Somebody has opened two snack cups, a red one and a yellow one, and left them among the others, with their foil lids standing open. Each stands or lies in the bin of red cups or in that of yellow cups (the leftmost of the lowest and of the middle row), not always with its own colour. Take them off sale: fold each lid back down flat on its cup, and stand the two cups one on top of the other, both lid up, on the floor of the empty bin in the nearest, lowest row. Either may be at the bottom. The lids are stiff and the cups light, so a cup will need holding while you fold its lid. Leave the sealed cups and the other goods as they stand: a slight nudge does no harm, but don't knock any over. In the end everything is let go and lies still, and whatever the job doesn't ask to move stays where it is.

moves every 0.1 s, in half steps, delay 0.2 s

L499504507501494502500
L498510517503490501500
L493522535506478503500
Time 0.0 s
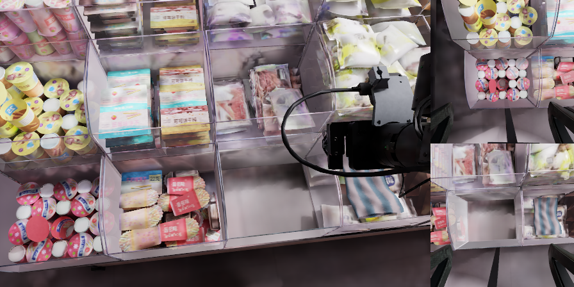C564 R560612308496588547600501507098 L396613295495588547600501510098

L493530548507466505500
L493538556507456505500
L488542560509448504500
L483546563509442504500
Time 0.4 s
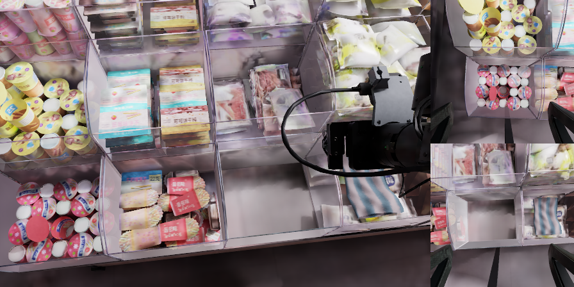C564 R560612308496588547600501507098 L396616301489586550598503517098

L480546562509440504500
L478544563510438506500
L477544561511438508500
L478542563514438509500
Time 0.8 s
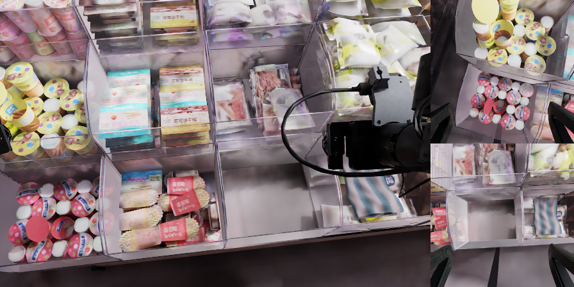C564 R560612308496588547600501507098 L395623313474583550592504540098

L477540561514438511500
L478536563516440510500
L479526569522440511500
L480514575526440511500
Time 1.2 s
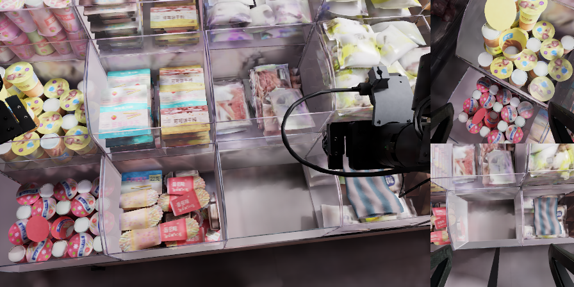C564 R560612308496588547600501507098 L394635325456580541576508565098

L482510574527440513500
L482512570525444514500
L484512560523448513500
L484504548522456511500
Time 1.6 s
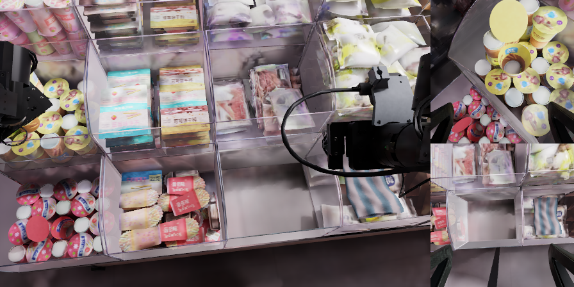C564 R560612308496588547600501507098 L392641337442575533556507583098

L488498542522464509500
L491494536521470510500
L494496532516474510500
L496500527514478509500
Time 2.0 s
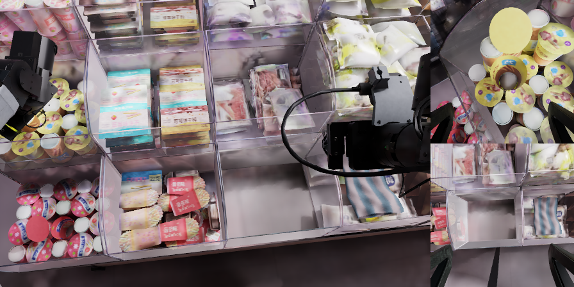C564 R560612308496588547600501507098 L390644344434571526540503592098

L497500524513480507500
L496496518512484505500
L497494520512486505500
L498496519510488506500
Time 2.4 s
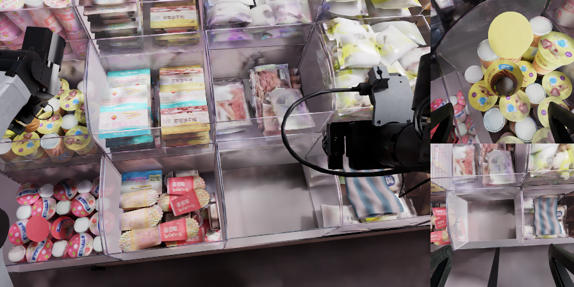C564 R560612308496588547600501507098 L390646347431569522532502595098

L499500521508488507500
L499500516506490508500
L500498513507492505500
L500494509507494505500
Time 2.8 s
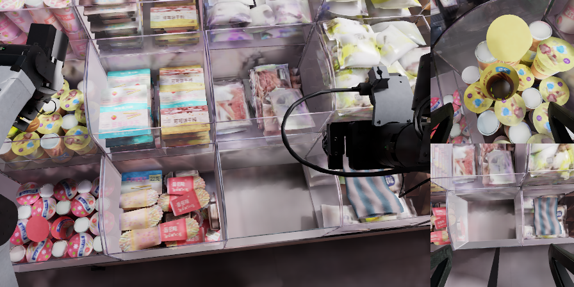C564 R560612308496588547600501507098 L389647349429568519527500596098

L501490506505496506500
L500492504505496504500
L501494506503498505500
L500498504
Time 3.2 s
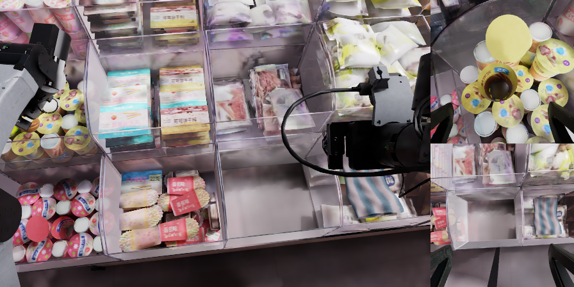C564 R560612308496588547600501507098 L389646350428567519525499597098

hold
hold
hold
hold
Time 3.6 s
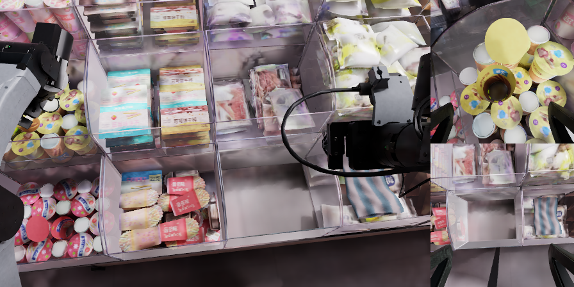C564 R560612308496588547600501507098 L389646350427565519524498597098

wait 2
L493510499495500496500
L483522498490500494500
L467540497481502490500
L455556496475502486500
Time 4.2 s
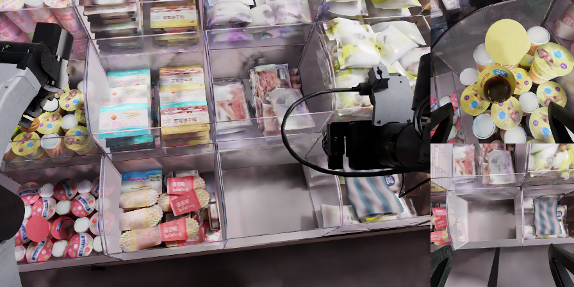C564 R560612308496588547600501507098 L389646350427565519524499597098

L447556498480502488500
L450552499486502489500
L460546500491504491500
L465552498492504493500
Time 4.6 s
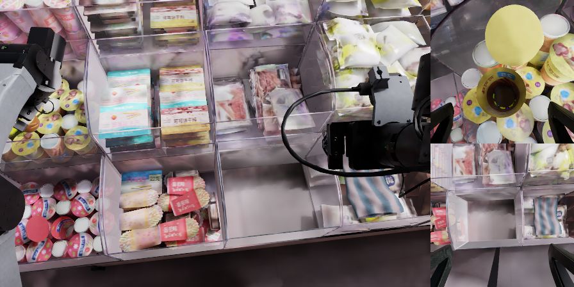C564 R560612308496588547600501507098 L382653351429569513524506597098

L467552497490504494500
L468546494490502494500
L477534494493502495500
L483534493493502495500
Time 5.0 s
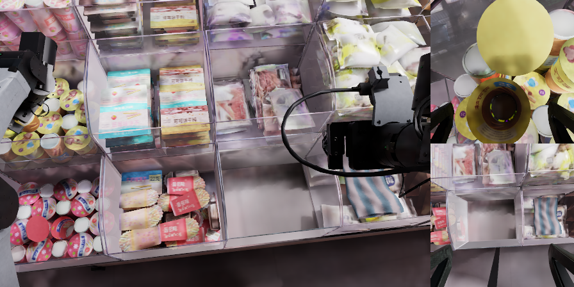C564 R560612308496588547600501507098 L378658352430570513525507597098

L489530492493502495500
L491524491493502495500
L491522491494500497495
L491522491495500496495
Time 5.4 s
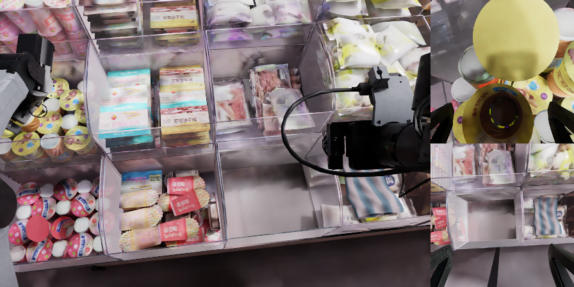C564 R560612308496588547600501507098 L377660352430570513526507596098

L492516493495500496491
L495508494496500497491
L497502499499500498491
L502500499500500500491
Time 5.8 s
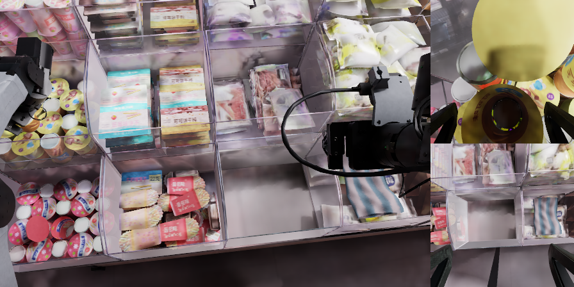C564 R560612308496588547600501507098 L376662351431572511526509596088

L502500499500500500491
L500500500500500500491
L500498500500500500491
L500498500500500500491
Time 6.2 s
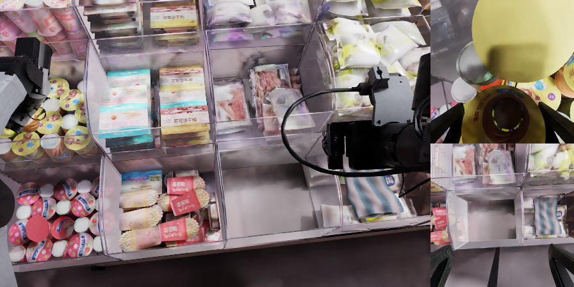C564 R560612308496588547600501507098 L376663351432572511526509596073

L500498500500500500491
L500498500500500500491
L500498500500500500491
L500498500500500500491
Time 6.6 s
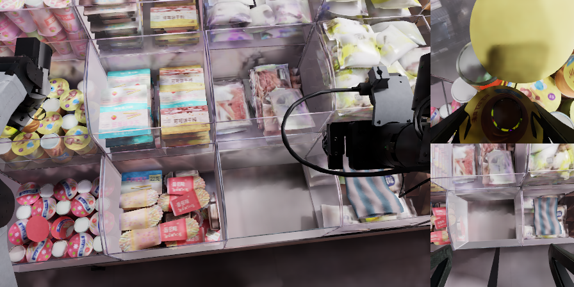C564 R560612308496588547600501507098 L376663351432572511526509596062

L500498500500500500495
L500498500500500500495
L503488501500500500495
L506476499500500500506
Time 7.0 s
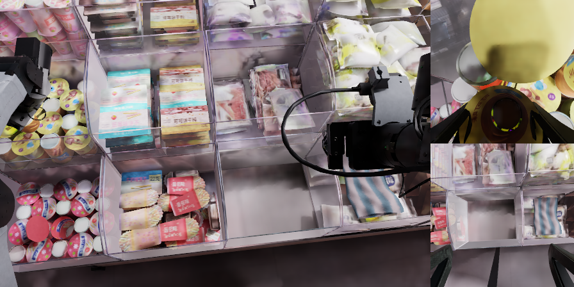C564 R560612308496588547600501507098 L376663351432572511526509596061

L512450498
L519426502507502501500
L526414502511508503500
L530410501513514507500
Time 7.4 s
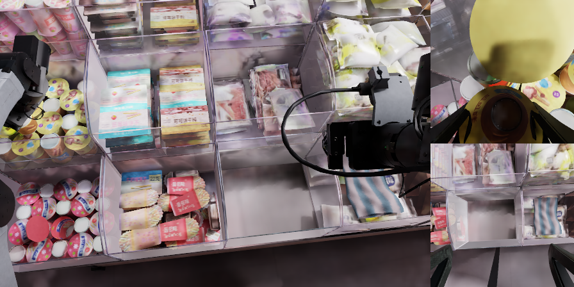C564 R560612308496588547600501507098 L376659349432573508526513596061

L542404494513528511500
L547392487514540515500
L553392480515546519500
L553404473509548522500
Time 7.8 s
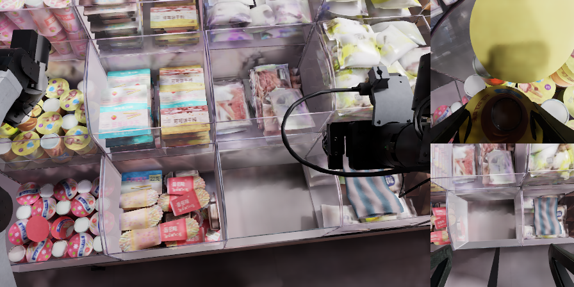C564 R560612308496588547600501507098 L380653349432572515533511594061

L561420466504550525500
L567432463501550524500
L574436460501550524500
L577438458504550525500
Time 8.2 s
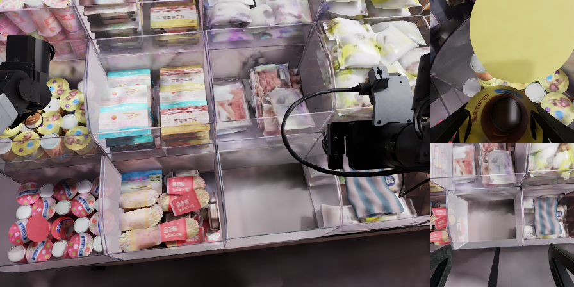C564 R560612308496588547600501507098 L389644346434565537555508583061

L581442456506550524500
L581448456506548524500
L559456465505534518500
L559462465505532518500
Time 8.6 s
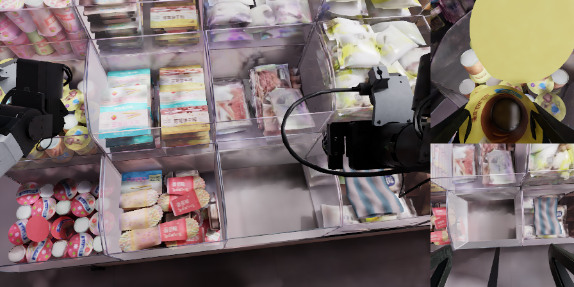C564 R560612308496588547600501507098 L402639341440558556574513566061

L566464466508534516500
L561464466507530514500
L563462465509532513500
L568464462511534512500
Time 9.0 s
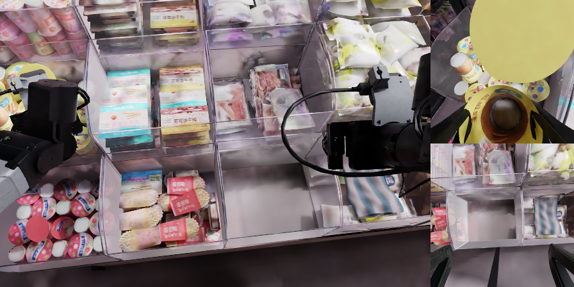C564 R560612308496588547600501507098 L413637336448553567584519550061

L563470465508530512500
R495500498501498502500 L568472465508532512500
R489502497499496503500 L571474463511534512500
R489502497 L567476463510532511500
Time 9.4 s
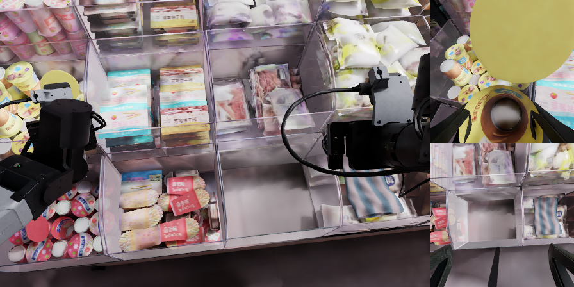C564 R560612308496588547600501507098 L425635332458549577591524534061

R474506493500490509495 L568476462508532512500
R461508489500486513495 L573478462508534512500
R455508487500484513493 L567480463509530509500
R447502485504480516491 L568482462510532511500
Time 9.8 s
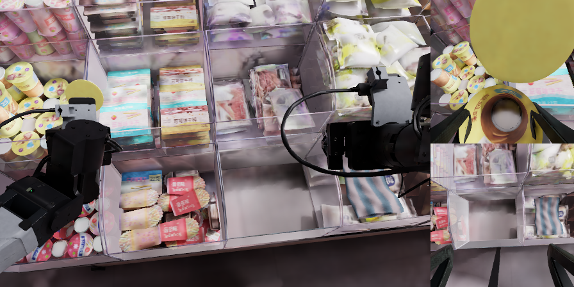C564 R559613307494588546600503508095 L435635327469545584594529519061

R441502481505478518491 L572482461510534511500
R444500484505480518493 L564484463509532509500
R443500485505478518491 L564486463509534509500
R438504485504476521491 L572486461509536509500
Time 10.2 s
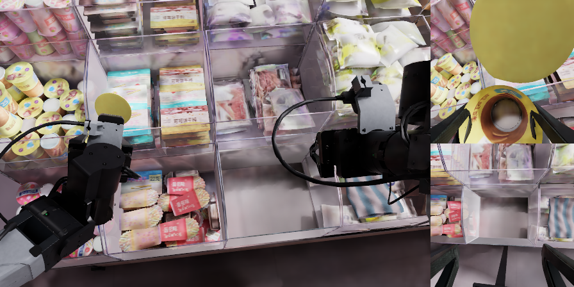C564 R552615305484588544598510516083 L447636322481542589594535503061

R445502485505478518493 L566488466506534508500
R440502484506476520491 L568490465507536510500
R434502480505474522491 L573492462509540509500
R443500482503478519493 L560490464508534507500
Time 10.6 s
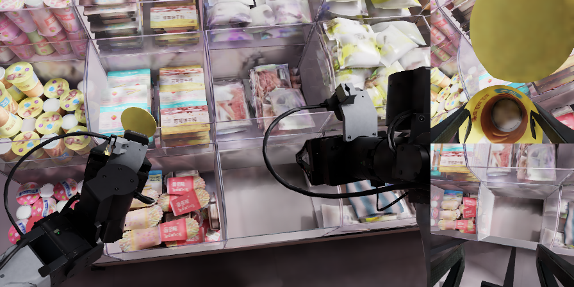C564 R544617303472586543595518525071 L457637318494539592591541489061

R441500481504478521491 L562494463506538508500
R434502480505474522491 L570494462507542510500
R424504474504470525491 L579498457508550512500
R421504473503470528491 L581502456508554512500
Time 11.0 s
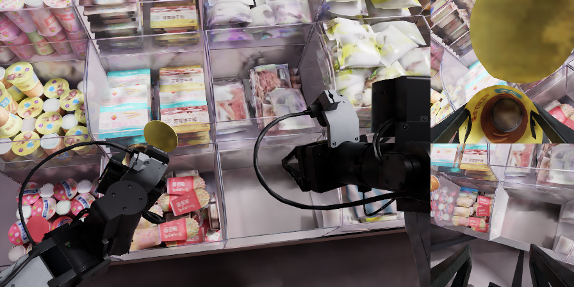C564 R535618301459582539589527536056 L468640313510537592584547472061

R423504472503472528491 L572508461507554514500
R427502472502474526493 L565508464506550512500
R442498476500478522500 L553508468504542512500
R451498478498482519500 L546508472503538510500
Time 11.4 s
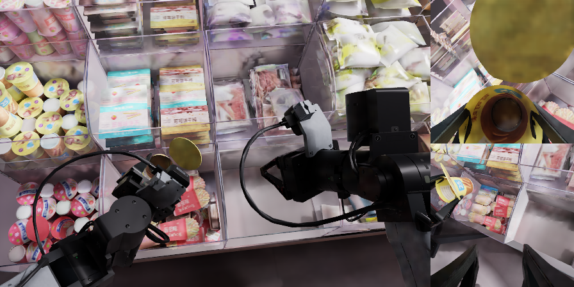C564 R524621298445576533579536549044 L477642309528536589572554456061

R459498481500486518500 L539506475504534507500
R461498482501488515500 L534506478503530505500
R468496483500490513500 L530506480502526504500
R471494483499490512500 L527504482503524501500
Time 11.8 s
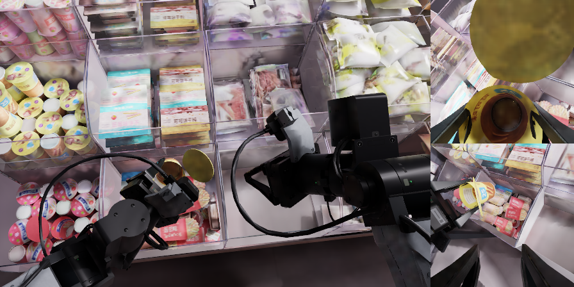C564 R519621297438573529573541555043 L482643306538537585562558447061

R479496486498494510500 L521502485503518501500
R477496487498494510500 L519502485503518501500
R477498487499492512500 L519502488503516501500
R477496487501492511500 L519502488502516499500
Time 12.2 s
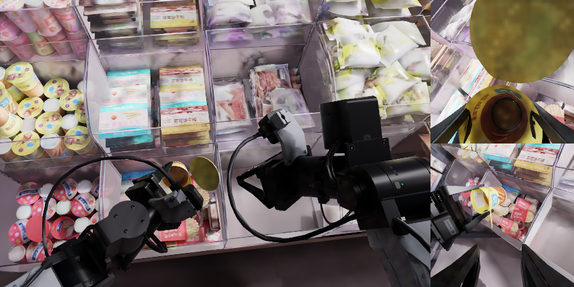C564 R516622296434571526570543557043 L485644305545537581555560442061

R482496487500494509500 L512500489502512499500
R485492488499496507500 L509496491501510497500
R490492489501496506500 L506494495501506497500
R491494491501498506500 L504494495500506496500
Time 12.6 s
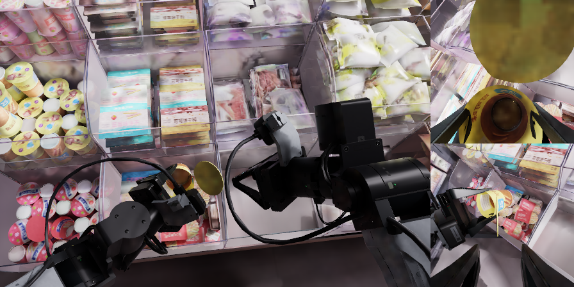C564 R514622295432569525567545559043 L486646304548538579551561439061

R491494491 L504492495500504496500
R493494490 L503494496
R494494492 L503492496
R495496496 L501492497
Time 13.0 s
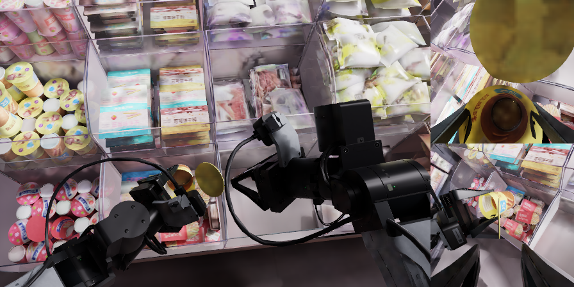C564 R513622295431568525567546559043 L487646303550538578550561438061

L499492498
L500492500
L500492500
L500492500
